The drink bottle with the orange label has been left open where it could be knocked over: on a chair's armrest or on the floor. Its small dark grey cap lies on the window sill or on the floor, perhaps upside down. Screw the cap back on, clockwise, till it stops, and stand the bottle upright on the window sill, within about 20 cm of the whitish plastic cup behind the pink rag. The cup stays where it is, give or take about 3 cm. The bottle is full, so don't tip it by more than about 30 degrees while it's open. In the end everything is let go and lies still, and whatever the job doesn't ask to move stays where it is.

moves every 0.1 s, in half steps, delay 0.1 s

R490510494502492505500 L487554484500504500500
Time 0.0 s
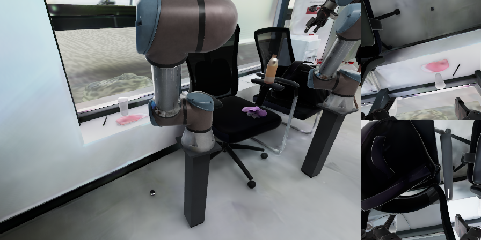C528 R730531628481589542408499460088 L471527517479587545408498461088

R478520485505482508500 L473608470500508500500
R467528479509474514500 L460660454500514500500
R461534474511470517500 L453694445500516500500
R457536473512468520500 L449712439500518500500
R456538470512466520500 L447720437500518500500
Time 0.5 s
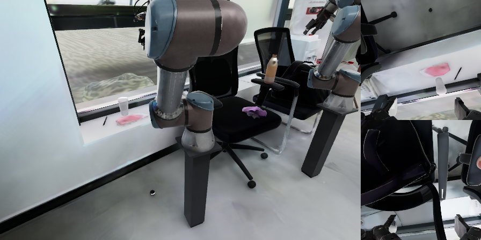C528 R726534626471586543413495450088 L466547512481587546406498466088

R454538469514466520500 L446724434501518498500
R454540469514464520500 L446726434501518498500
R454540469514464520500 L444728433501518498500
R454540469514464520500 L447726432500518500500
R454538469514464520500 L447726432500518500500
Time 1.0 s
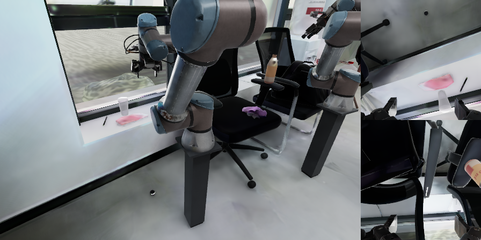C528 R719540621454579541425490435088 L457581503486587548403499475088

R454538469514466520500 L448726430500518500500
R454538469514466520500 L450726431500520500500
R454538469514466520500 L450726429502520501500
R454538469512464520500 L457728429503520499500
R454538469512464520500 L461728429503518499500
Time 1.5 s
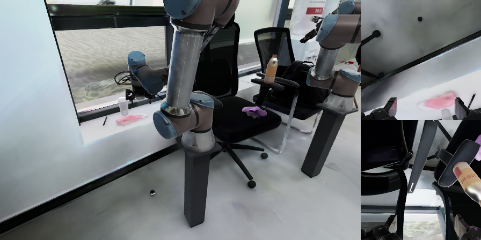C528 R712546617439571536439488422088 L449615494491587549401499484088

R454538469512464520500 L470730428501518498500
R456538470511464521500 L476730429500518500500
R456540470513466522500 L484732430500518500495
R456540470513466522500 L488732431500518500495
R457538468513466522500 L496734432500518500490
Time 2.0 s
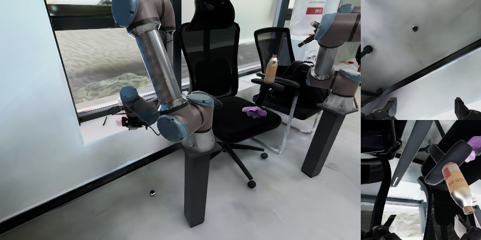C528 R705552612426562527456488411088 L444649484496587549400499494088

R455538467514466520500 L503734432500520500490
R455538467512464520500 L511734433500520500489
R455538467512464520500 L517736434501520498490
R455538467512464520500 L523736434501518498489
R455538467512464520500 L526734433501518498491
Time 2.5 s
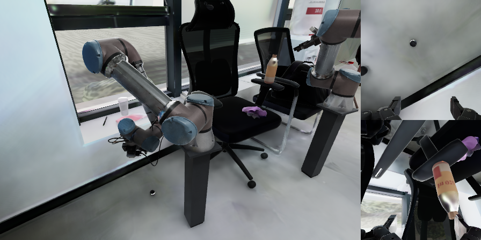C528 R699557607416552517475490404088 L444684474502587549400500504074

R458538469512466520500 L530734434502518501490
R460536471512468520500 L529734436502518501491
R463532473510472519500 L531736454502518501491
R465530474509474516500 L532736472500520500492
R468528477508476514500 L533720504500518500495
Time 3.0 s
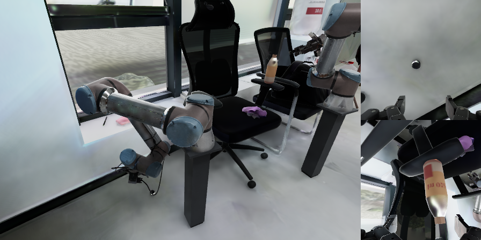C528 R693563603410543505492494401088 L448719466506587550401500513063

R472526478508478514500 L531702529500518500500
R473524481508478512500 L528670545500514500500
R475522482506480511500 L523642552501512498500
R477520482506482511500 L520614548501510498500
R479520483506482511500 L515594544500508500500
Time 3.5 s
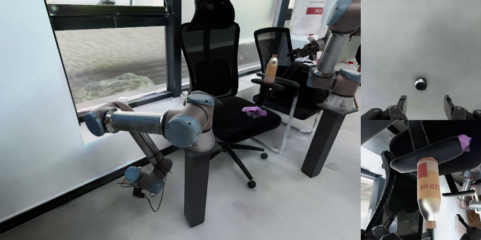C528 R689566600407537496503498400088 L452746471510587549402500521060

R484514487505486508500 L511566532500506500500
R488510491502490505500 L508542523
R493506495501494503500 L504524512
R497502497 L502512505
L501506503
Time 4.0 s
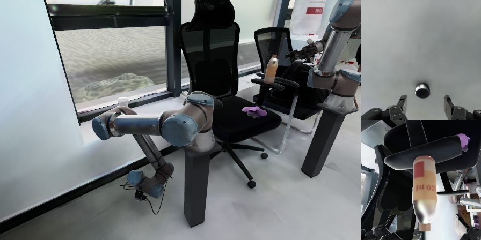C528 R687568598406534491509500400088 L453754474512587549403500523060

hold
hold
hold
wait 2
R473526498 L503512508519500495500
R444554495 L507526516538500491500
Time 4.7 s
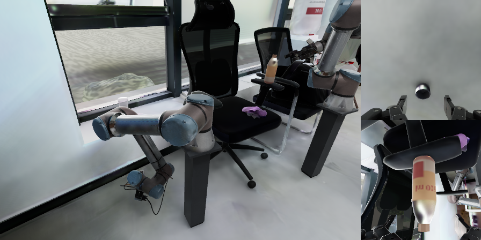C528 R687568598407534491510500400088 L453754475512586549403500524060

R415576493 L510538523555500485500
R395588489 L511546528567500483500
R387582488 L509548531554500487495
R385572487 L508548533542500491495
R398554486 L507540531526500495492
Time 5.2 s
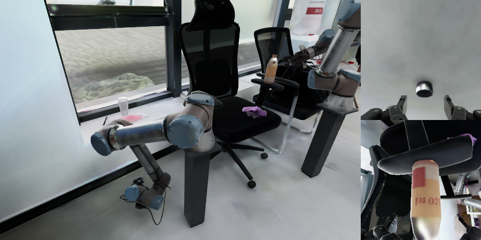C528 R673580598407535491510500400088 L455761479517569570403500524060

R411540487 L508536529514500497492
R430528488 L508530524507500498494
R442520490 L507526522503500499495
R460514493499500502490 L504518517503500499489
R474508494499502502490 L503510510500500500490
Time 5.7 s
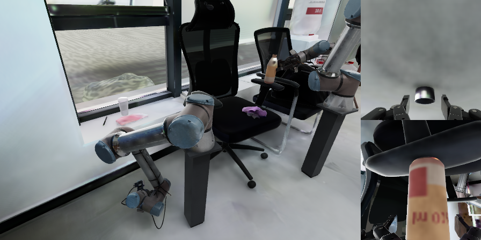C528 R661585596407535491510500400088 L456766483518564574403500524051

R486504497499502502460 L502506505500500500460
R493502497500502500460 L501502503500500500460
R496502499500500500460 L499500502500500500460
R498502499500500500460 L500500500500500500460
R500502500500500500460 L500500500500500500467
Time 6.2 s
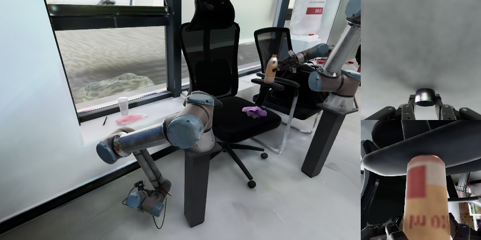C528 R660585596406534491509500400065 L456766483518564574403500524033

R501500498500500500460 L500500500500500500467
R501500498500500500460 L500500500500500500467
R501500498500500500460
L500476500
L500454500
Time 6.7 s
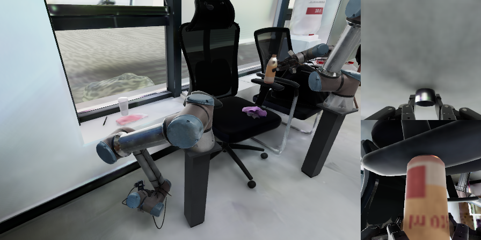C528 R660585596406534491509500400065 L456766483518564574403500524033

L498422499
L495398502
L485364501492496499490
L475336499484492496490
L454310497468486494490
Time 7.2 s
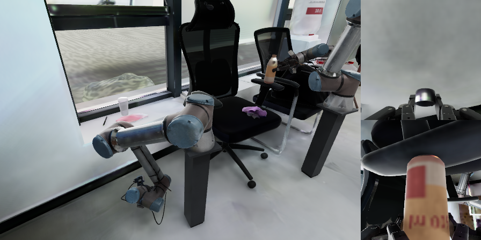C528 R660586595406534491509500400065 L455753483518566573403501523033

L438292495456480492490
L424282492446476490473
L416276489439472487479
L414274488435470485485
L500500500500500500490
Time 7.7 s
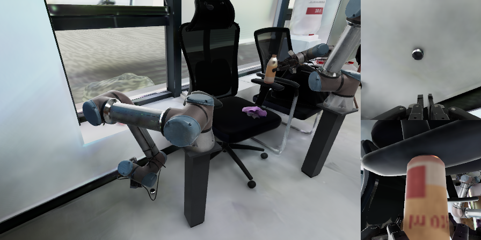C528 R660586596406534491509500400065 L444722483515581556401511510000

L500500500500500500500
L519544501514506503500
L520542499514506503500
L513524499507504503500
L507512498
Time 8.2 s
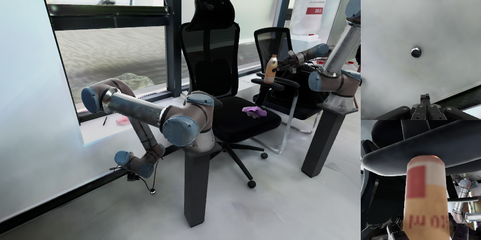C528 R660586596406534491509500400065 L444721483515582556401511510000

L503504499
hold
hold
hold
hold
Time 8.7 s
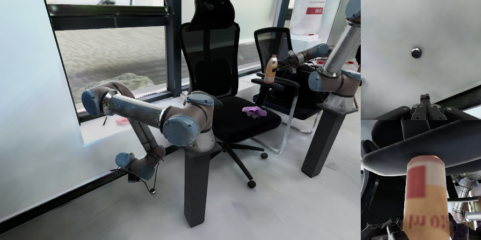C528 R660586596406534491509500400065 L444722483515581556401511511000

hold
L514556492506504502540
L528612483512510507540
L537652478518514509540
L542674474519516512540
L540662475517516511540
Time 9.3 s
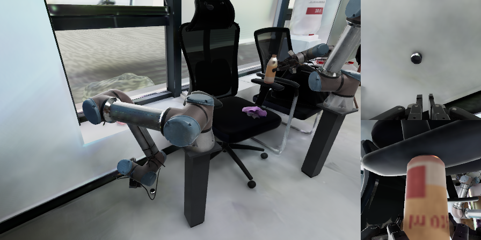C528 R660586596406534491509500400065 L447735481515579560401507515026

L537646476515514510534
L531622480514512508521
L528602483510510506520
L520572488507508503511
L514546492506504502500
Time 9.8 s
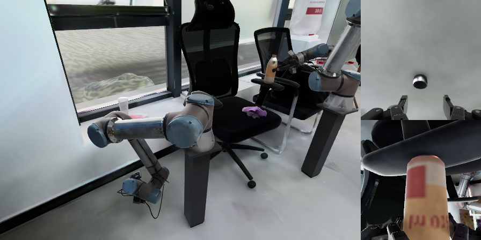C528 R660586596406534491509500400065 L452754478516575564402501522060

L508526497
L505514498
L503506499
hold
hold
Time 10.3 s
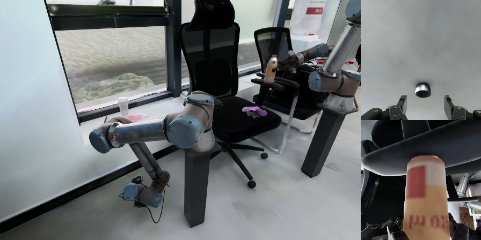C528 R660586596406534491509500400065 L453757477516574565403501523060

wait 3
L507516522511500498500
L513534544524500494500
L515546555526500493500
L517552560526500495500
L516548553517500496493
L513542544511500498493
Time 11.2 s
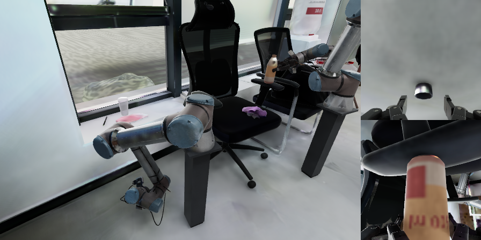C528 R660586596406534491509500400065 L454763484517566573403500523060

L510534534505502498490
L508528529503502499490
L505520519502500501488
L503512514500500500489
L502508507500500500491
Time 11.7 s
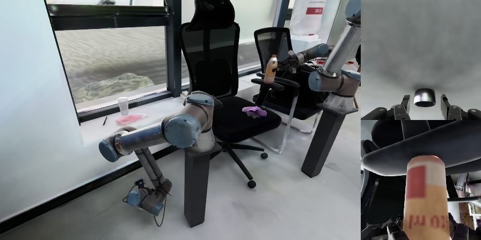C528 R660586596406534491509500400065 L456767488518564575403500523050

L500504504500500500492
hold
hold
hold
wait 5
L500500500500500500460
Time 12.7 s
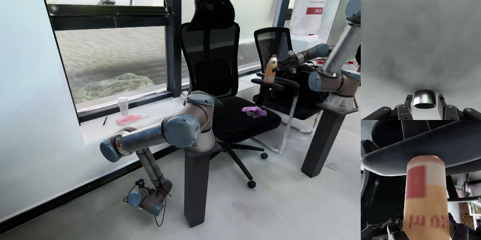C528 R660586596406534491509500400065 L456768489518564574403500523042

L500500500500500500460
L500500500500500500460
hold
L500500500500500500466
L500500500500500500466
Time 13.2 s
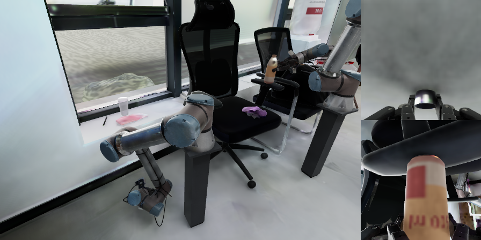C528 R660586596406534491509500400065 L456768489518564575403500523034

L500500500500500500466
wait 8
L500476500
L500454500
L498422499
L496398500
L486364499492496499490
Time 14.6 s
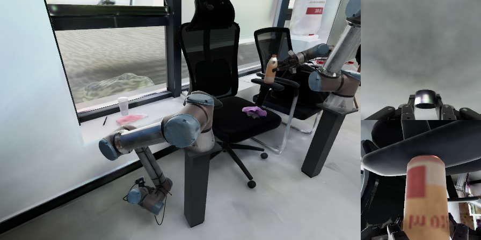C528 R660586596406534491509500400065 L456762488518564574403501523034

L475336497484494496490
L454310491468486494490
L438294489456480492490
L425282484446476490490
L415276480439472487490
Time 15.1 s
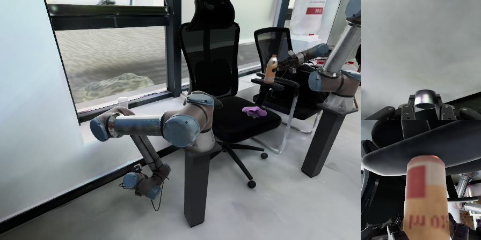C528 R660586596406534491509500400065 L450736488516574566402506517034

L414274477435470485490
L412272477433470485490
L413272475433470485490
L413270475432470487490
L412272479432470487490
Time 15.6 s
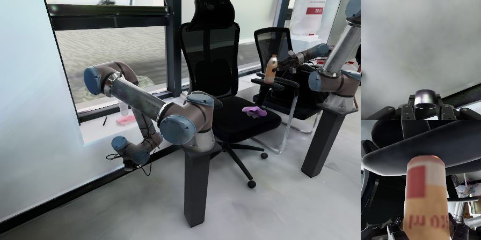C528 R660586596406534491509500400065 L436703485515591540402517497034

L410272482430470486490
L399280501429470485490
L389286521429468485490
L375302552429468485490
L364316578429468485490
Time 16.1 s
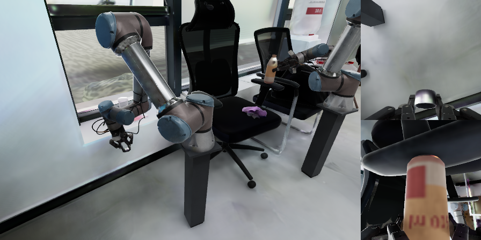C528 R660586596406534491509500400065 L420672485519598507405520475034

L354338604429468485490
L349358624429470485490
L345400644428470487490
L346442655427468484490
L355496658429470485490
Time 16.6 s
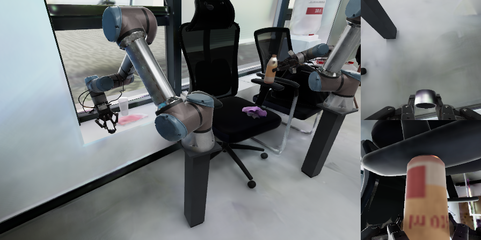C528 R660586596406534491509500400065 L397652503528592475413514453034

L364538655430470486490
L392568628442476488490
L418588601452480490490
L449590566468486494490
L471588540480492496490
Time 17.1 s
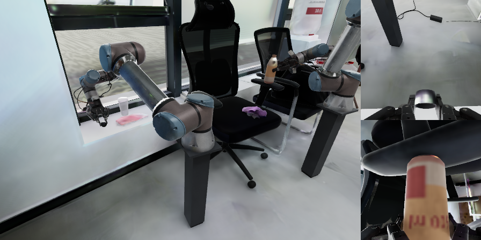C528 R660586596406534491509500400065 L379659523539579452421503439034

L486578520490496498490
L494570510
L499558504
L499550502
L499540502
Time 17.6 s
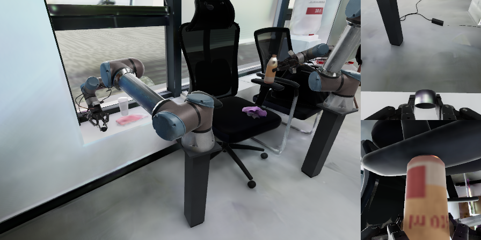C528 R660586596406534491509500400065 L378669525540576450422501438034

L499532502
L499524502
L500518500
L500512500500500500521
L500508500500500500521
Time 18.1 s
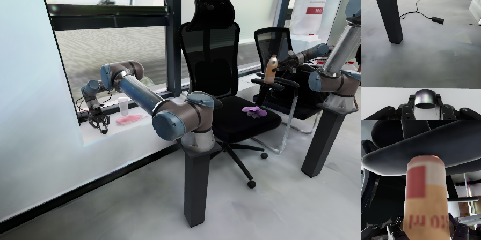C528 R660586596406534491509500400065 L377673526540576450422501438034

L500506500500500500521
L500504500500500500521
L500502500500500500519
hold
hold
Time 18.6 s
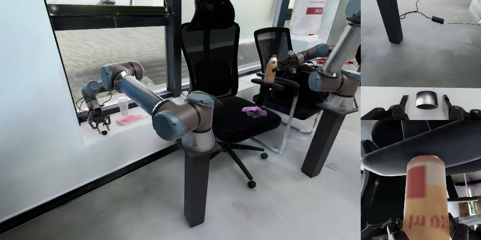C528 R660586596406534491509500400065 L377674526540576450422501438054

hold
L500492500521500517500
L500482500543500534500
L500470500564500551500
L499460497579498563500
L503460493585498568500
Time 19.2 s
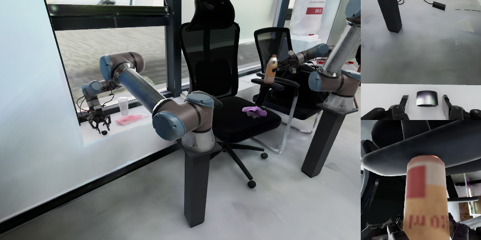C528 R660586596406534491509500400065 L377673526529589465422500438055

L504460489588500571500
L507466488591500574500
L507470488593500575500
L510474487596500578500
L510476485600500580500
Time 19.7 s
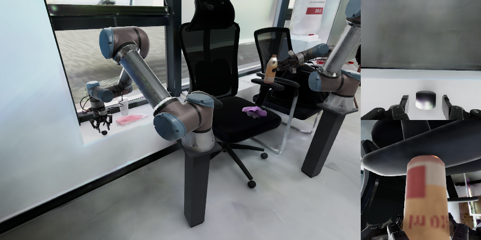C528 R660586596406534491509500400065 L377671526496600505422500438055

L513478484602500580500
L515478482605500584500
L519484479608500587500
L519484478612500588500
L522488476615500592500
